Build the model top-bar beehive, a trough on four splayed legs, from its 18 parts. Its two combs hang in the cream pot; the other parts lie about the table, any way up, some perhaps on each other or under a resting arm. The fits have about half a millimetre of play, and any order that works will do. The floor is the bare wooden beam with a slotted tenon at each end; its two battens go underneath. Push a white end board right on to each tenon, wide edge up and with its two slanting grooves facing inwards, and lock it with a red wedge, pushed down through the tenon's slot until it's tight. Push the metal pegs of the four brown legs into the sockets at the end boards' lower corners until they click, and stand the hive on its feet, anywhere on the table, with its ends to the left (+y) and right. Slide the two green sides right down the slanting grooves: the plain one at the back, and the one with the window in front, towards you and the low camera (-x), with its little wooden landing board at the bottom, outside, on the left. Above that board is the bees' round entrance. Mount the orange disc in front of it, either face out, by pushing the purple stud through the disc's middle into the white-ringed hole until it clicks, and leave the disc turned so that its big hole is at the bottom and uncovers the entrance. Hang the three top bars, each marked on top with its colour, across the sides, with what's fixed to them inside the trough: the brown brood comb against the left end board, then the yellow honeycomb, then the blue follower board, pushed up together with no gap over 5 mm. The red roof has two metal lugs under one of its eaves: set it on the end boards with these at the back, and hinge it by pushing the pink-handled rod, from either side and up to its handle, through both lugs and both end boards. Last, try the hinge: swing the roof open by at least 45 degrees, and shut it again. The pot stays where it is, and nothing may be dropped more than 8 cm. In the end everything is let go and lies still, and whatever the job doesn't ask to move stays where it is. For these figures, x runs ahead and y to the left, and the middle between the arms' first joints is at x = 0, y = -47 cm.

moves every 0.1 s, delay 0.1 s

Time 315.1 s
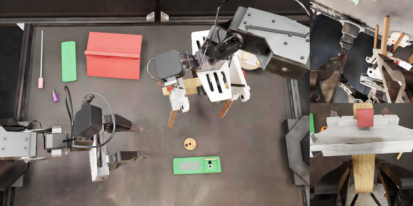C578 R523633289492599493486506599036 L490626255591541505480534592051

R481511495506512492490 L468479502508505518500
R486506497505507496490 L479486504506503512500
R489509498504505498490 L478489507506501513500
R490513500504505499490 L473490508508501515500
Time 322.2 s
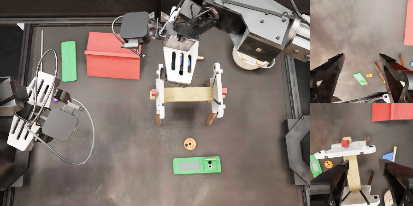C578 R501621298468595495509508599049 L444635273523597497540493592057

R477485522498505515500 L489518525500513504500
R473489522497504516500 L489519526500516504500
R476491521497504515500 L490517524500513503500
R476497522497505515500 L491516526501512503500
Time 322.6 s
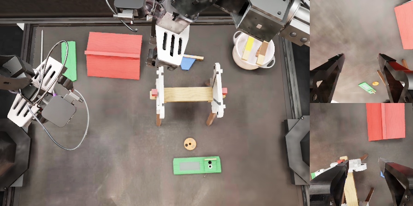C578 R494618305453588494513514598049 L440641284518598495555494583057

R472500524497505517500 L491516529501515503500
R476502522498505515500 L492514526501513503500
R478508522498505514500 L492512526501512502500
R477516522497505514500 L493513527502515502500
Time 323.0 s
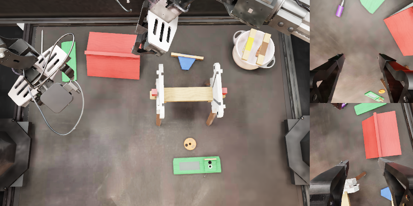C578 R486619312439579494515519597049 L438645292514599495567494574057

R478521521497505514500 L492513526501514502500
R480524521497505514500 L491514528501514503500
R480526521497506514500 L491514531502516503500
R483524517497505511500 L492514527502514503500
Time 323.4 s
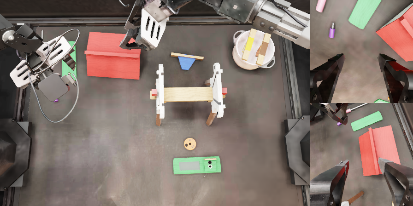C578 R478627319427568495516524596049 L435650303510599495580495560057

R486521515497504510500 L491514528502514502500
R486519513497504509500 L491514530502516503500
R489513511498503507500 L492512526501513502500
R492511509498503506500 L491513527501514502500
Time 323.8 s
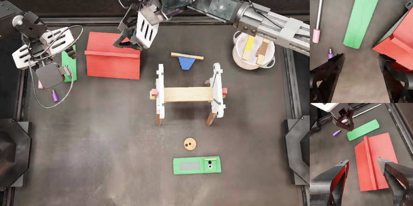C578 R473635324419559497517529594049 L432655314506600497590496544057

R493507508498502506500 L492513527501515502500
R494506507499502505500 L492512525502513503500
R497503505499501503500 L493510521501511502500
R499500502 L495509517501510502500
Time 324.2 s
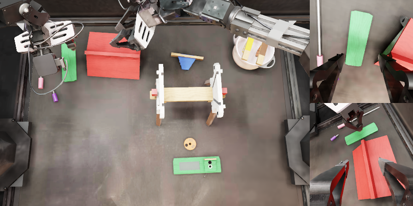C578 R470639326416554498518532593049 L429660325503600499597498526057

R500496501 L495507514501508501500
R500497501 L496505511500507501500
R501497501 L497503506500505501500
R501497501 L497502504500504501500
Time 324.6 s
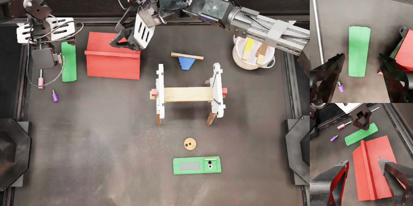C578 R470639326416554498518532593049 L427662331501600500598499518057

R500496500 L497502504500504501500
R500498500 L498501505500505501500
R500497501 L498502505500505501500
R500498500 L497502505500504500500
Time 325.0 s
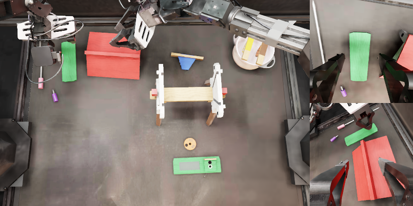C578 R470639326416554497518532593049 L426663333500600501599500513057

R500498500 L497501503
hold
R500498500 L500499498
L500499497
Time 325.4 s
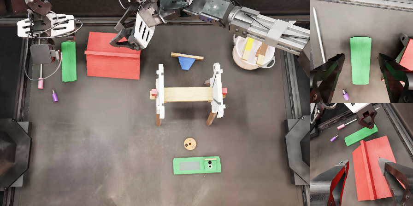C578 R470639326416554497518532593049 L426664335500600501599500512057

L500499497
R500498500 L501499497
L500499497
L500499497
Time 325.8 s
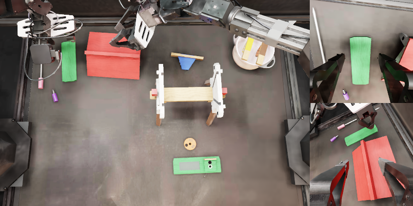C578 R470639326416554497518532593049 L426664334500600501599500512057

R499497500 L500498498
R500498500 L499499498
L499499498
hold
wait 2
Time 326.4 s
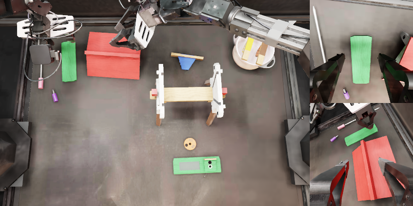C578 R470639326416554497518532593049 L426664334500600500599500511057

R500498501
R500498500
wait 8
L500503501
L500506501
L501507500
L500510500
L499512499
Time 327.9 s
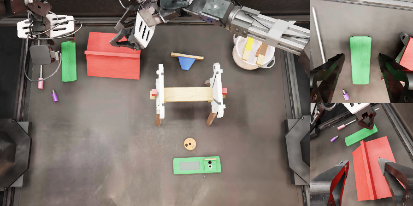C578 R470639326416554498518532593049 L426664334501600502599499511057

L499512499
L499513499
L499514500
L499513499
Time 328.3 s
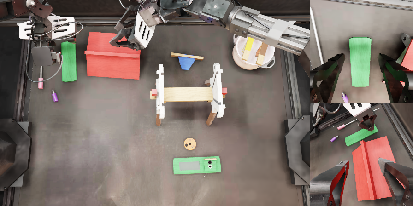C578 R470639326416554498518532593049 L426666334501600502599499511057

L499513499499501502500
L499514499
L499513499
L499514498
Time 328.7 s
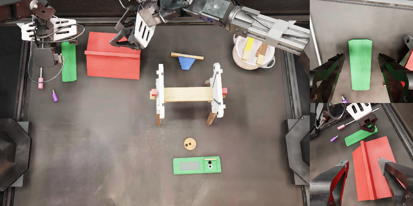C578 R470639326416554498518532593049 L426669335500600502599500511057

L498515498
L499513498
L499512498
L499511498
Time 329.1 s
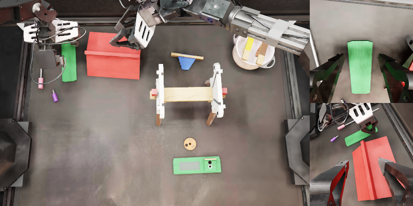C578 R470639326416554498518532593049 L426671335500600502599500510057

L499511498
L499511498
L498511498
L499510498
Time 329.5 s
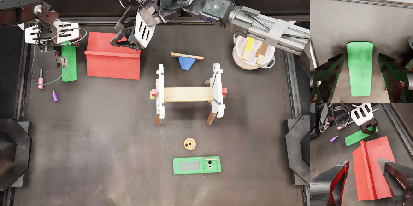C578 R470639326416554498518532593049 L426673335500600502599500510057

L498510498
L498510498
L499510498
L498510498
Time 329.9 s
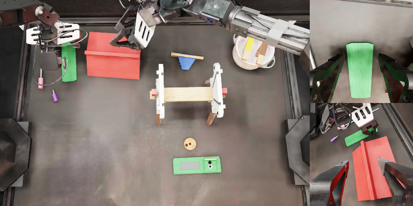C578 R470639326416554498518532593049 L426674334500600502599500510057

L499510498
L498510499
L499509498
L499508498
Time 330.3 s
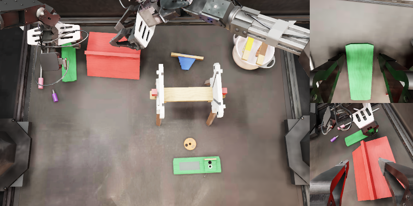C578 R470639326416554498518532593049 L426675335500600502599500510057

L500500500500500500500
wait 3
L500500499500500500460
L499501499500500500460
L500501500500500500460
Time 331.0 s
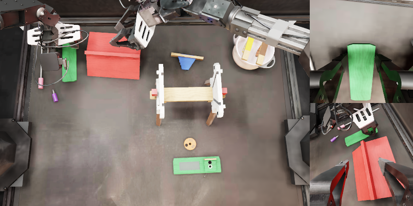C578 R470639326416554498518532593049 L426675335500600502599500510045

L500501500500500500460
L499501500500500500460
L501500500
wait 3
R513494496497498499477 L501485500
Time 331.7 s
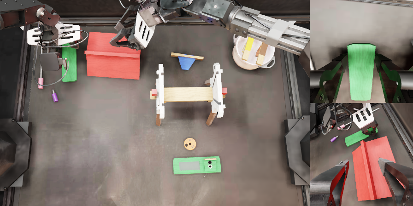C578 R470639326416554498518532593049 L426675335500600502599500510045

R525488492494496498477 L502471499
R525486494494496498486 L503469500
R527486494493496497500 L512466500504497498490
R531486492492495497500 L518464498505494497490
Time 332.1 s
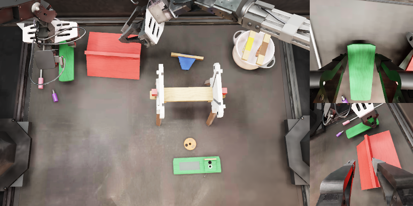C578 R478634324417555490515538591027 L426668333500600501599500512045

R535484488492493497500 L523459497507494497490
R537484490491494497500 L524459496507494497490
R537483490491494497500 L525459496507493496490
R537484489490494496500 L525459496507493496490
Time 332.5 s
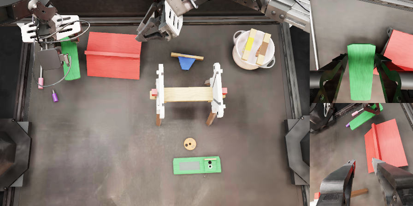C578 R490628321420556478509547588027 L434656330502600508598496521045

R537485489490493496500 L525459496507493496490
R536485488491493496500 L525459496508493496490
R536486488491493497500 L525460495508493496490
R536486488490493497500 L526459496508493496490
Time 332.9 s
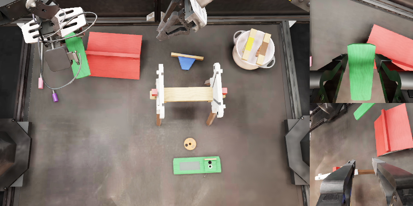C578 R503621317425557466504556583027 L442644328505599516595491530045

R535485488490493497500 L526459496507493496490
R535486489490494496500 L525460495507493497490
R532488491491495496500 L526459495508493496490
R528490491492495497500 L528459494509492496490
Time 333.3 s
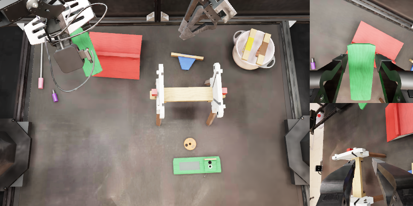C578 R514615315429555456501563578027 L449634325506597522592486538045

R525492492493495497500 L529460494509492496490
R522493493493496498500 L530463493509491495490
R518495494494496498500 L533466493509490495490
R516496496494497498500 L534471493509490496490
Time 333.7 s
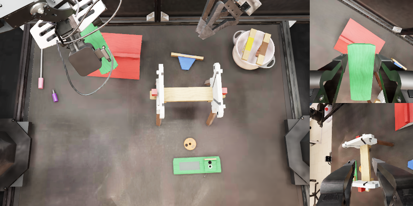C578 R524611312434554448499569572027 L460620322507594534585477548045

R510499498496498499500 L536475492510489496490
R505501500 L538478491510488495490
R500503500 L535483492510490495490
R499503500 L537487491510490495490
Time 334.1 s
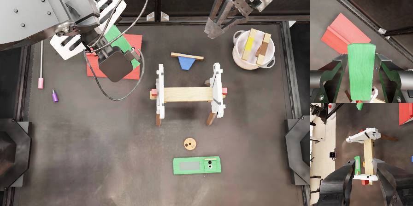C578 R526610311435553445498571571027 L471614318506590543577469555045

R499503499 L538489490511488495490
R500503500 L534491491509490495490
R500503501 L535494490510490494490
R499503500 L536498491511488494490
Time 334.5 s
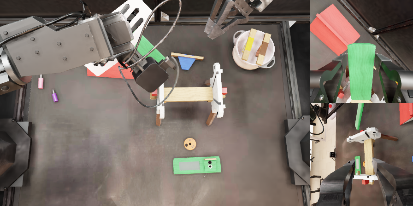C578 R526609311435553445498571570027 L484612314504584554566457562045

R499502501 L533498492510489494490
R500503501 L533499491509490495490
L531500492509490495490
L528500494508490495490
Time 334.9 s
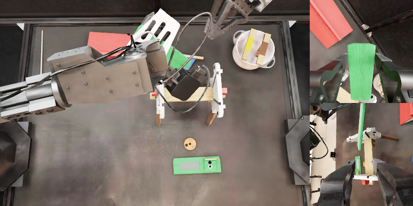C578 R526610311435552445498571570027 L495615310500578562555448565045

L519497496506495496490
L515495498505495496490
L514495499505495496490
L515496498505495496490
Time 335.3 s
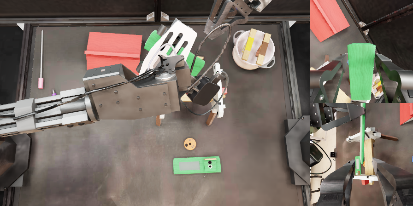C578 R526610311435552445498571570027 L501616308497575566550444566045

L514495498504496496490
L510492498504497497490
L508493500504497497490
L508492500504497496490
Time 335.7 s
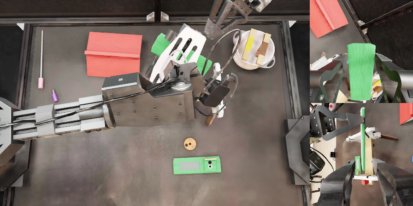C578 R526610311435552445498572570027 L504617307495573568547441566045

L510493499504497496490
L510494498503497496490
L508493499503498497490
L504492501502498497490
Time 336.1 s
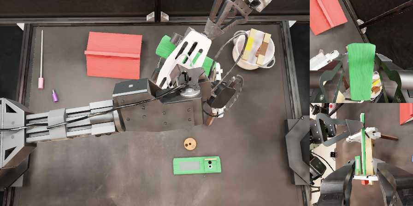C578 R526610311435552445498572570027 L507618306495572570545439566045

L503491501502499497490
L502491502502499497490
L502491502502499497490
L502491502502499497490
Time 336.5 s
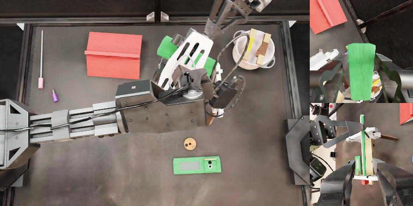C578 R526610311435552445498572570027 L507617306495571570544438566045

L501494501
L501496500
L501498500
hold
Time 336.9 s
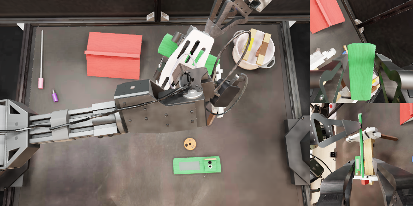C578 R526610311435552445498572570027 L507616306496570571542437565045

hold
hold
R496502496
R492505493
R489507490
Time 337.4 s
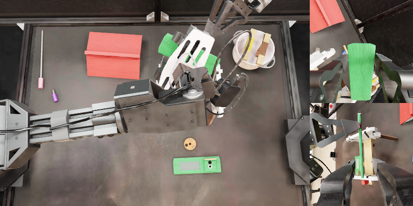C578 R526611311435552445499572570027 L507616306496570571542437565045

R487507487
R488507486
R489506488
R492503491
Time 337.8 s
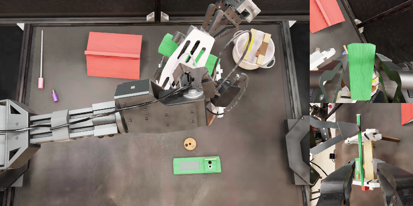C578 R522614308435552445499572570027 L507616306496570571542437565045

R493501492
R493502493
R493502492
R494501492
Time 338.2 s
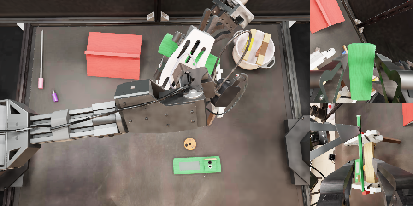C578 R520616306435552445499572570027 L507616306496570571542437565045

R494501493
R494501493
R495501493
R495501494
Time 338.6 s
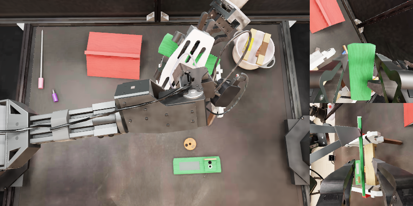C578 R519617305435552445499572570027 L507616306496570571542437565045

R497500495
R498499496
R498499497
R498499496
R498499497
R498499497
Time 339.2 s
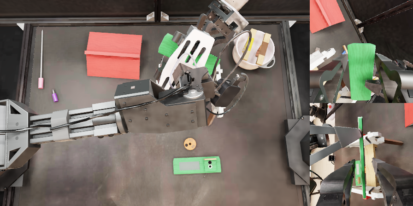C578 R518617305435552445499572570027 L507616306496570571542437565045

R499499498
hold
hold
hold
R500500500500499500473
